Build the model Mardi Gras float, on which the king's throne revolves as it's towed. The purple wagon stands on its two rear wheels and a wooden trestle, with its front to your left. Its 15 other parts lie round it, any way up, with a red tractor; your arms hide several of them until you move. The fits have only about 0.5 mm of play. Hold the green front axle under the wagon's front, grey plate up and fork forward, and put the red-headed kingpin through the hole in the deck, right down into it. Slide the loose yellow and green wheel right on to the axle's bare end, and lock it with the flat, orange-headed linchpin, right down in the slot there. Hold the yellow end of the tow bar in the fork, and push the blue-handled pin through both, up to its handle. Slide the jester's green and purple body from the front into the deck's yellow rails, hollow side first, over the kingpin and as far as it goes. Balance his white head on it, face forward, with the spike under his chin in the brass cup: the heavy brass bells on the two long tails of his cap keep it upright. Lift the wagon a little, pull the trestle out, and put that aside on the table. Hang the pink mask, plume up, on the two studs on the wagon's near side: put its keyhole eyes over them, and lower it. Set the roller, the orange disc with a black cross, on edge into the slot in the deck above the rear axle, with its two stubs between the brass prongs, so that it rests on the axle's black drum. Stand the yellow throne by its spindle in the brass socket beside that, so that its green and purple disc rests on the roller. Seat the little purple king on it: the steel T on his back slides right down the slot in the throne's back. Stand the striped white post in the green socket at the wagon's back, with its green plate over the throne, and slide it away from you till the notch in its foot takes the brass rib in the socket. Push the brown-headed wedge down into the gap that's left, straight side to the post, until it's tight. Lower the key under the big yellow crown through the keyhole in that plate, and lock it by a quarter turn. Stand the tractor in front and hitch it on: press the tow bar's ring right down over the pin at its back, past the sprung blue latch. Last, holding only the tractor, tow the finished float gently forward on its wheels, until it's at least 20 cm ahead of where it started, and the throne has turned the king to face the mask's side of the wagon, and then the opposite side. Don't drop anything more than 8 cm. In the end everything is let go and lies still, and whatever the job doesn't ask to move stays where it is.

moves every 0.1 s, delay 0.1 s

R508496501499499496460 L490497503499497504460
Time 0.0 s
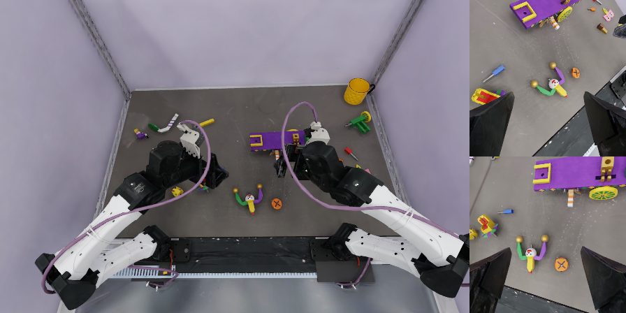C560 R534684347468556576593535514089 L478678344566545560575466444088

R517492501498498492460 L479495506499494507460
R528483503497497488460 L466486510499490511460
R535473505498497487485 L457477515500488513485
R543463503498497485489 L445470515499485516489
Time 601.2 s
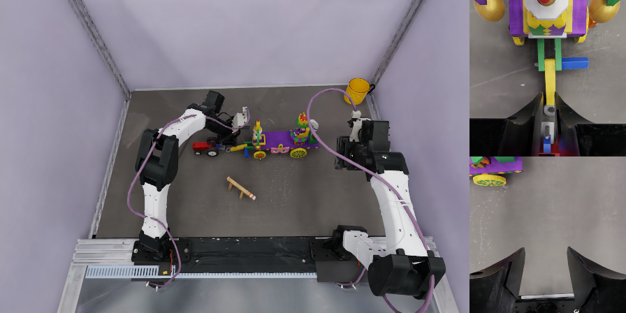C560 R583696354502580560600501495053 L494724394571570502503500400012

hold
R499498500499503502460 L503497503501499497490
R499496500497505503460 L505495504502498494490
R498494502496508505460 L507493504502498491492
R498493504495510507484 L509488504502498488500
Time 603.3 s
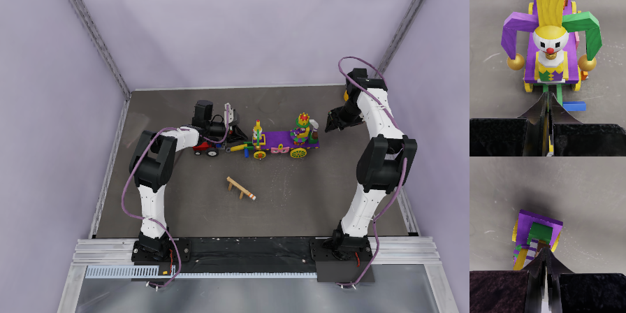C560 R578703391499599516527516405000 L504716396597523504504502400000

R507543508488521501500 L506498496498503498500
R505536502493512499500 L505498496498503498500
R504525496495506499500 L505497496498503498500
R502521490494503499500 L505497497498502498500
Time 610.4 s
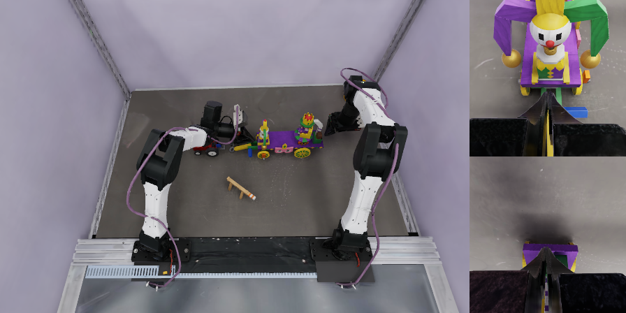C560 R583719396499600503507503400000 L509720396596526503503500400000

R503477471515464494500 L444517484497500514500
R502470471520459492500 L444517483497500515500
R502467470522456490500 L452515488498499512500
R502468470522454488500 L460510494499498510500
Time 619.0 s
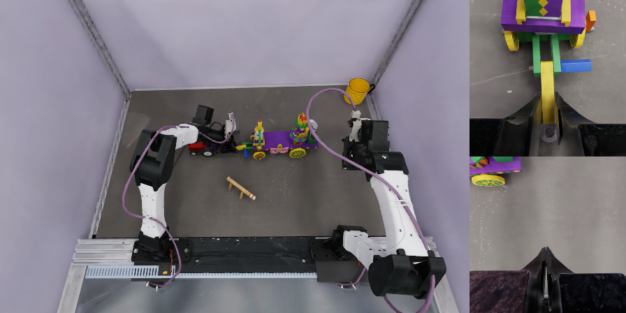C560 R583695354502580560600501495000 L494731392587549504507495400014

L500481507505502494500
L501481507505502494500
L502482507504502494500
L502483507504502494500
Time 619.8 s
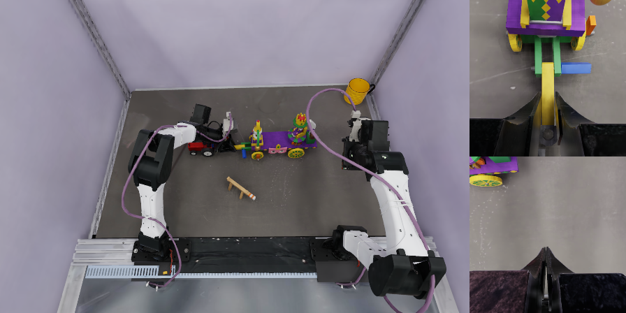C560 R583695354502580560600501495000 L493729393588547504506496400014

L502493503503501498500
L500502502
L500505502
L500505502
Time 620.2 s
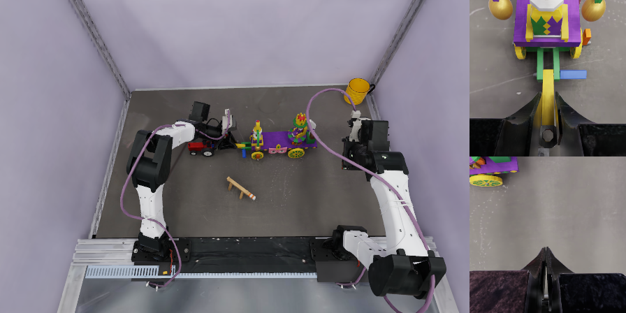C560 R583695354502580560600501495000 L493725393590544504504499400014

L500505502
L500504502
L500504502
L500504502
L500504502
L500504501
L500505501
L500505501
L499505500
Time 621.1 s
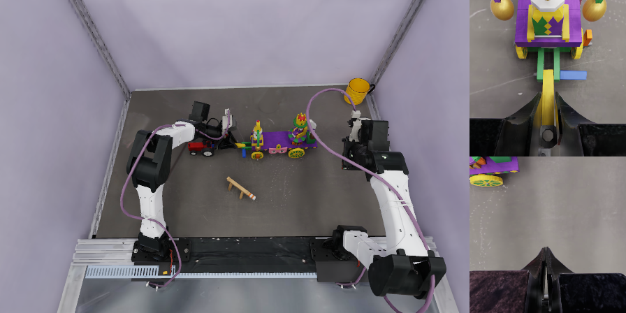C560 R583695354502580560600501495000 L493725394590544504504500400014

L499504500
L499504499
L499504499
L499503499
L499503500
L499503499
L496502498
L492502497498500501500
L490501497
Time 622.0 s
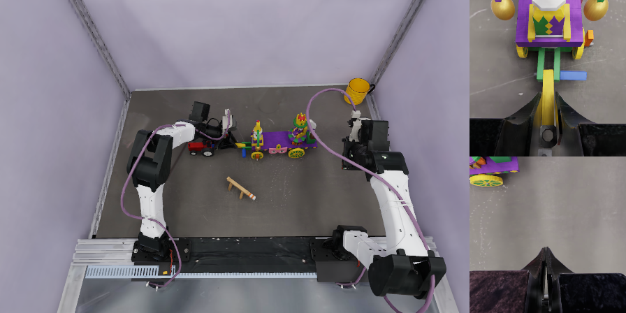C560 R583695354502580560600501495000 L493725394590544504504500400014

L488501497
L485501497497499501500
L484501496497499501500
L484501496497499501500
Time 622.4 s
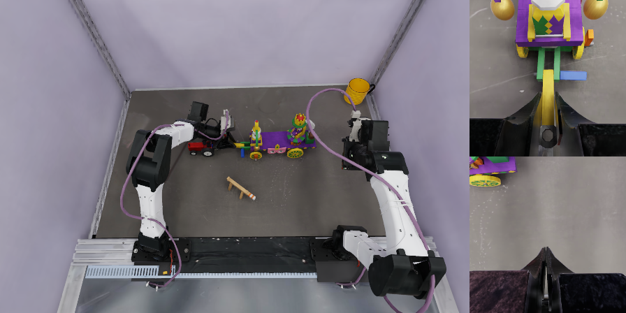C560 R583695354502580560600501495000 L492725394590543504503502400014

L483500496497499502500
L483500496497499502500
L483500497497499502500
L484500498497498502500
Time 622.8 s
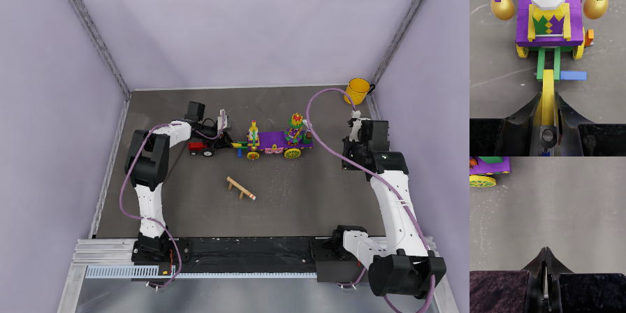C560 R583695354502580560600501495000 L489725394590543503503502400014

L485500498497498502500
L488499498497498502500
L490499498497498502500
L492499498497498502500
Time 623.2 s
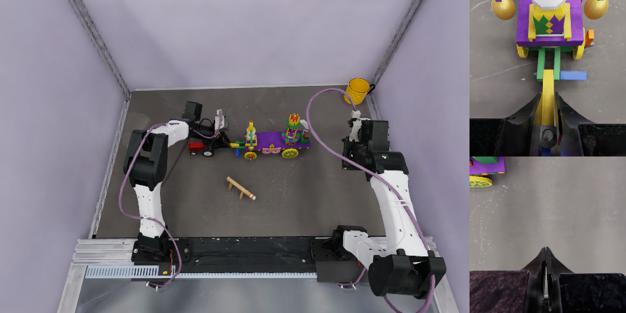C560 R583695354502580560600501495000 L487725394590543503503501400014

L492499498497498502500
L493499498497498502500
L493499498497498502500
L493499498498498502500
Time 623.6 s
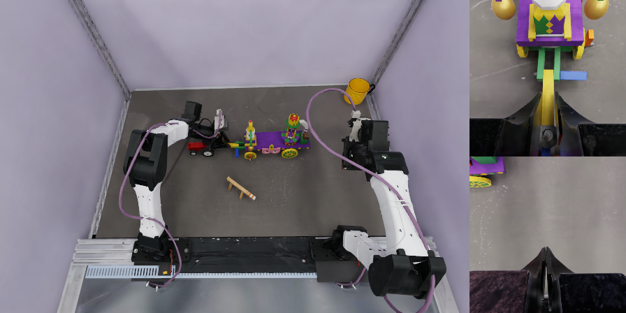C560 R583695354502580560600501495000 L487725394590543503503501400014

L494499498498498502500
L496499498
L498499499
hold
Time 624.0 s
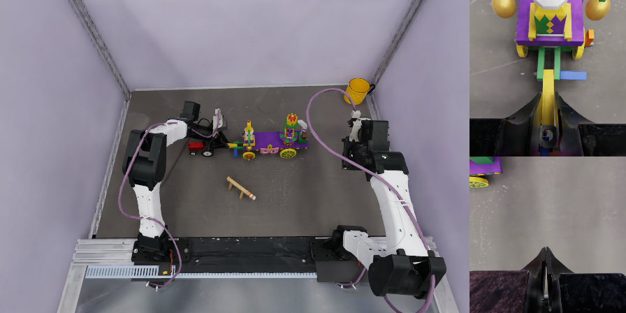C560 R583695354502580560600501495000 L485725394590544504505499400014

hold
hold
hold
hold
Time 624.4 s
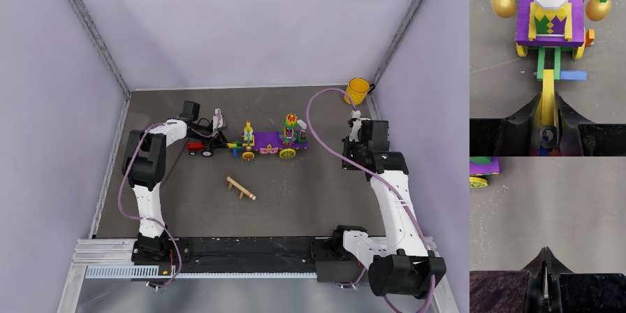C560 R583695354502580560600501495000 L485725394589545504505499400014

hold
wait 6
L501500502501501499504
L501500504
L501502504
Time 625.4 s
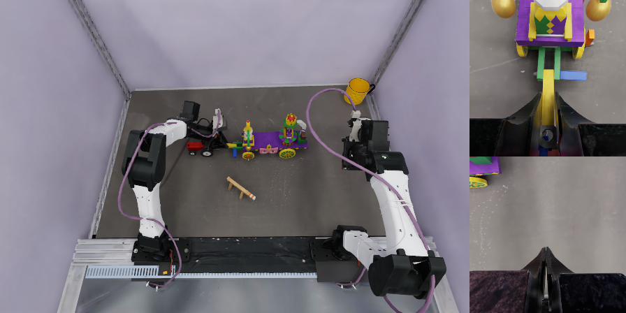C560 R583695354502580560600501495000 L484725394589545504505499400014

L502504504
L502506504
L503508504
L504509504
L505511503
L504513503
L503515503
L503515503
L502514503
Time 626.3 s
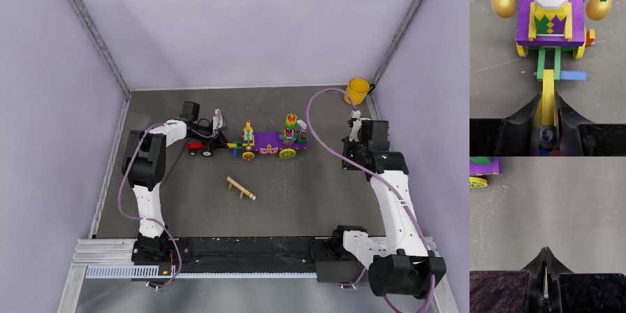C560 R583695354502580560600501495000 L485725394589545505505500400014

L502514503
L502514502
L502514503
L502513503
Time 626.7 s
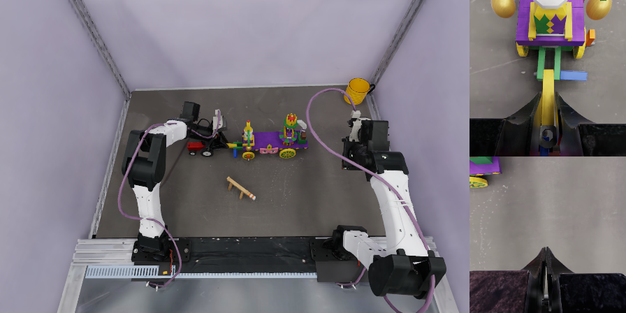C560 R583695354502580560600501495000 L485725394590544505505500400014

L501513502
L500512502
L498510501499499503500
L497509501499499504500
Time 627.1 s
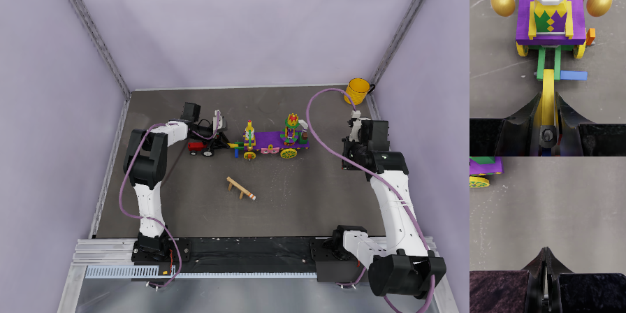C560 R583695354502580560600501495000 L486726395591541503503501400014

L496508500498498504500
L496507500498498504500
L496507501499498504500
L496506500499498504500
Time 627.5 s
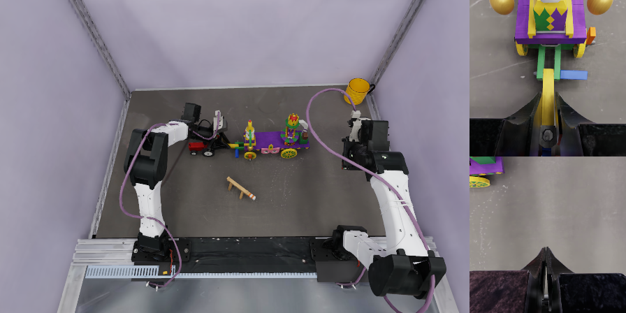C560 R583695354502580560600501495000 L486727394591541503503500400014

L496506500498499503500
L496506500498499503500
L496506500498499503500
L496506500499499503500
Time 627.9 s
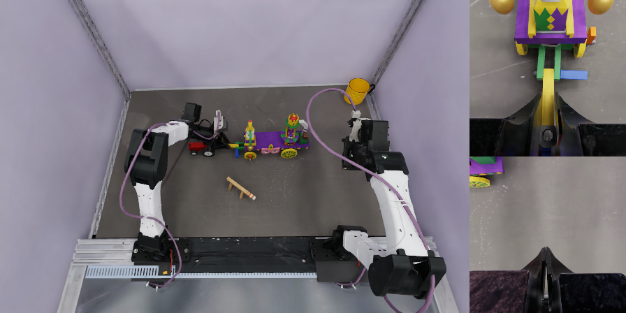C560 R583695354502580560600501495000 L486727395591541503503500400014

L496505500499499503500
L496505500499499503500
L496505500499499503500
L496505500
L496505500
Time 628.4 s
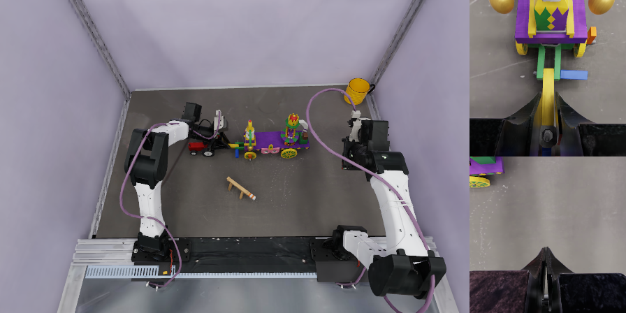C560 R583695354502580560600501495000 L486727395591542503503500400014

L497505500
L498505499
L498505499
L498504499
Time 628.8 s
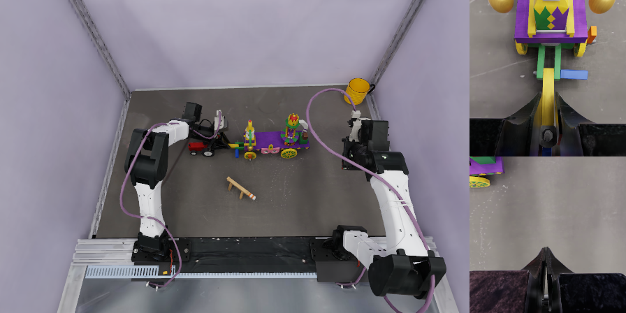C560 R583695354502580560600501495000 L486727395590543503503500400014

L498504499
L498504499
L498504499
L498504499
L498504499
L498503499
L498504499
L498503499
L498504499499499501507
L498503499
L498504499
L498505499
L498506499
L498507499
L498507499
L498508499
L498508499
L498508499
L498508499
L498508499
L498508499
L498508499
L498508499
L498508499
L498508499
L498508499
L498508499
L498508499
L498508499
L497508498499499504500
L496508498498499507500
L496508498498499509500
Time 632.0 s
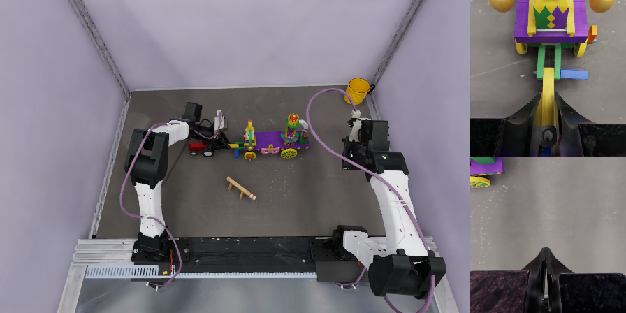C560 R583695354502580560600501495000 L486727395590543503503500400014

L496506499498499510500
L497504499498499509500
L498500498498500508500
L499500498499500507500
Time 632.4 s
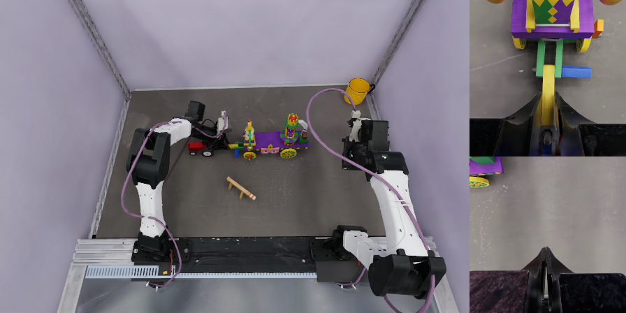C560 R583695354502580560600501495000 L486730395585553503504499400014

L499500498499500507500
L500500498499500506500
L500500499499500506500
L500500499499500506500
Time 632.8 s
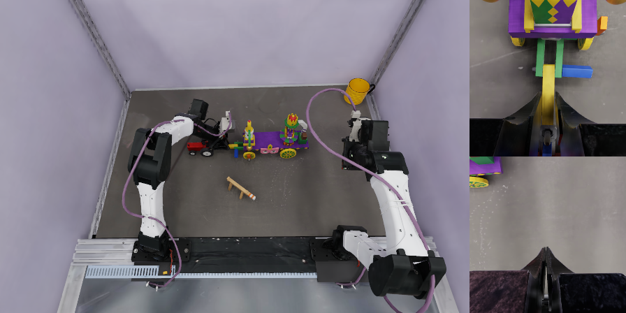C560 R583695354502580560600501495000 L486730395580560503504500400014

L500499499499500505500
L502500499500500504500
L503500500500501503500
L503499500
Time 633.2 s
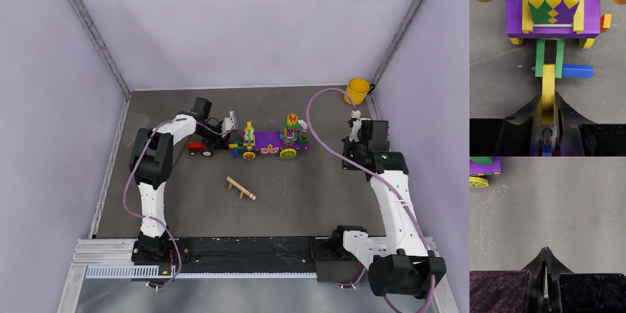C560 R583695354502580560600501495000 L486730395576565503504500400014

L503499500
L503499500
L503498500
L503498500500501497500
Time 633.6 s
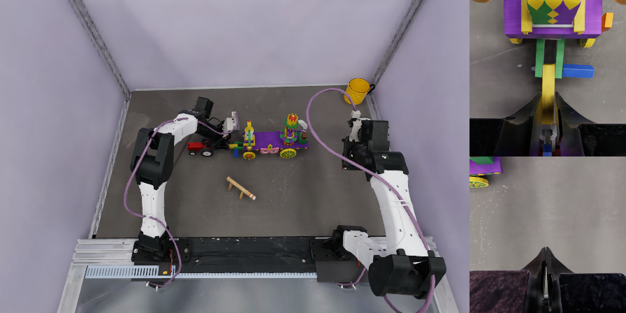C560 R583695354502580560600501495000 L486731395574567503504500400014

L503498500500500497500
L503498500500501497500
L503498500500501497500
L503498500500500497500
L503498500500500497500
L503498500500500497500
L503498500500500497500
L503498500500500497500
L505497500500500497500
L507496500500500497500
L510496501500500497500
L512496501500500497500
L513496502500500496500
L515496502500500496500
L518495502500500495500
L519495502500500494500
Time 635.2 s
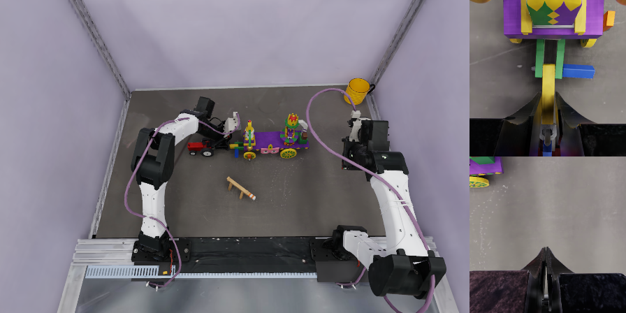C560 R583695354502580560600501495000 L486731395572569503504500400014

L519495502500500494500
L518495502500500494500
L517495502500500494500
L517496501500501494500
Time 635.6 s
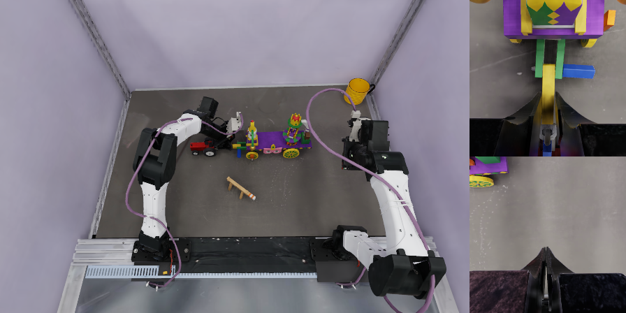C560 R583695354502580560600501495000 L489731395572569503504501400014

L514495501500501494500
L512496501500501494500
L511496501500500494500
L510495501499500494500
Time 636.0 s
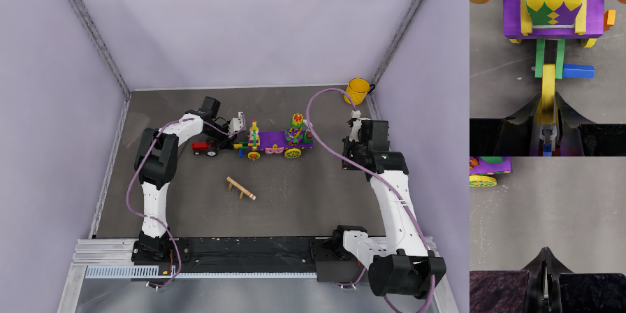C560 R583695354502580560600501495000 L490731395572569503504501400014

L510496501499500494500
L510496501499500494500
L510496501500500494500
L510496501500500494500
L510496501499500494500
L510496501500501494500
L510496501500501494500
L510495501500501494500
L510496501500500494500
L503499500500500498526
L497503499500500502526
L500499498500501500521
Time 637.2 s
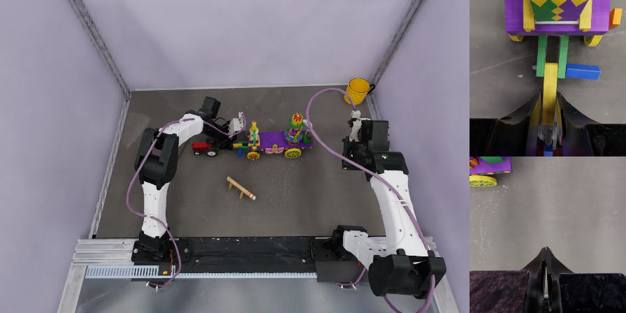C560 R583695354502580560600501495000 L489733396569572505506502400028

L508487496499502493500
L509487495499503493500
L509487495499503493500
L510487493499503493500
L509487492498503493500
L506483491497503493500
L502479490497503494500
L499472490497503494500
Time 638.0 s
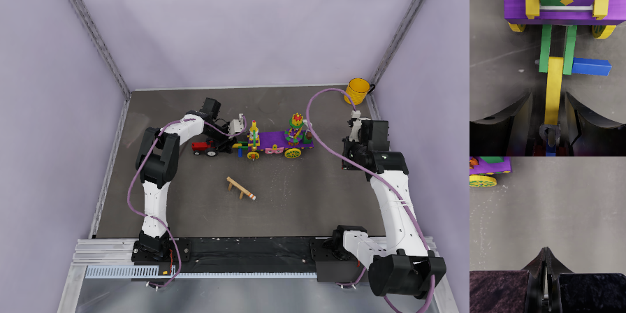C560 R583695354502580560600501495000 L488734396567574506506502400040

L498464489497503494500
L498457494499502492500
L501451498501502490500
L506452501503502488500
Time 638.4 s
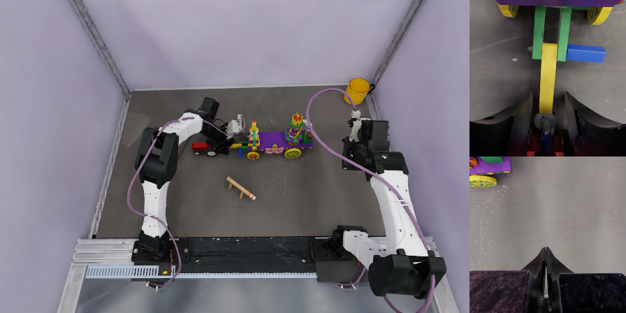C560 R583695354502580560600501495000 L484734394563577503506498400040

L511454501504502487500
L514457500504503487500
L515460499504503487500
L515461499503503487500
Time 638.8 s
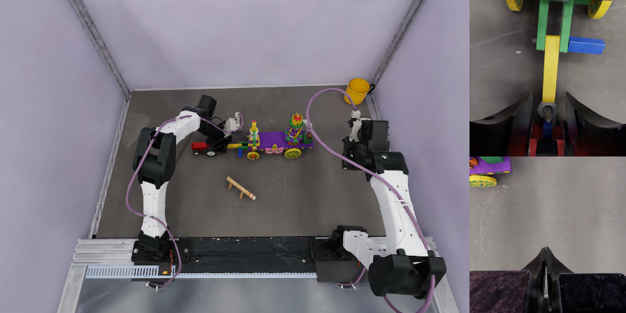C560 R583695354502580560600501495000 L482732395563578503507498400040

L515461500504503487500
L515463500503503487500
L515470499502503488500
L514481497500503490500
